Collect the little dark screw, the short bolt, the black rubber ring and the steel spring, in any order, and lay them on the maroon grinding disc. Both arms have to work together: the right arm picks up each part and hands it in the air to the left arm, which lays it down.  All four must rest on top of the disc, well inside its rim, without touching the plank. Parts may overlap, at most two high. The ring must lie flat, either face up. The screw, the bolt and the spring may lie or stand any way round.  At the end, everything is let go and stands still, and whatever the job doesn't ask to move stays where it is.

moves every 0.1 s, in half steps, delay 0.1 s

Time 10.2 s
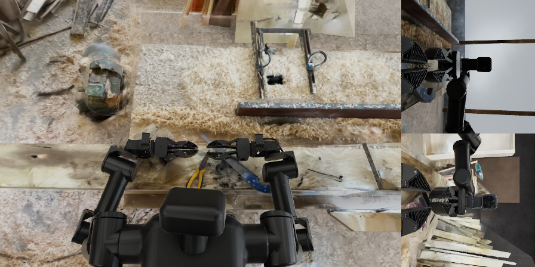C571 R511785332400506498498499600022e585781248 L499783334600503497497501400007e410781253

R540526479512490447500 L375514516514514531494
R533522479512488445500e579450516 L371516520515514539494
R527524480512488443500e574446522 L375520522515512545494
R520528478512490441500 L381520519516512551494
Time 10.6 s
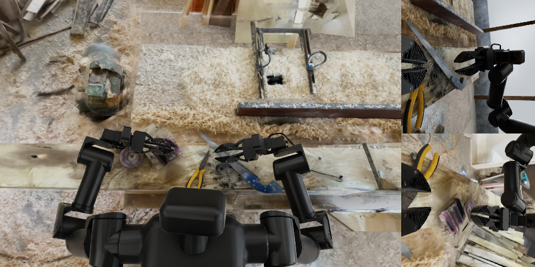C571 R519791328410543493489495599022e599773251 L474787336595528488485508401007e396771259

R516526479510490441500 L383524519516514555494
R512526479508490443500 L391526516514514557494e436420533
R511526481508488443500 L397530514513514559494e440416529
R507532481508488443500 L403536511513514563494
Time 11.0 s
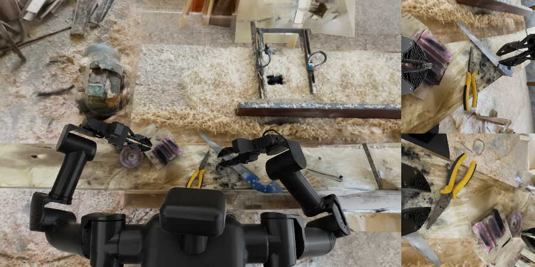C571 R524798325437578492482495598022e608763260 L450793339574565484472509404007e384758265

R507534483508490443500 L413538511513516563494
R503536482504490454500e491464591 L434542507508512552494
R499538486503490466500e488466577 L450542506505510542494e485464519
R504534494502494480500 L474538500502506522494e487470511
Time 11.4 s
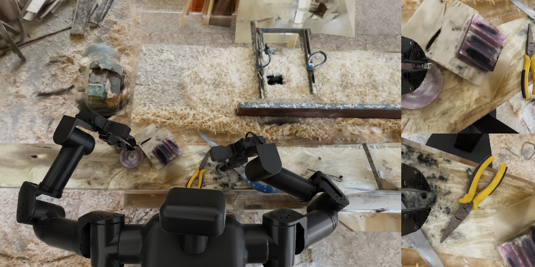C571 R525806322469595493476499597022e607757276 L434802341540590485461502408007e379749269

R502528496500498494500 L486528501500502506494
R502516500 L494518498
R502506498e504492504 L496506498
Re504490506 L500504498
